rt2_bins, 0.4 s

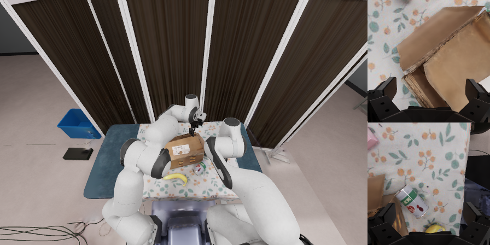R 323 -245 314, -1 0 -100, -100 -2 1, 85. L 580 -111 245, -7 -11 -99, -91 42 1, 85. Camera -105 -25 1141, 66 0 -76, -2 -100 -2

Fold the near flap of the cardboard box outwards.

0 128 128 128 128 128 128 0 116 168 125 137 151 157 0
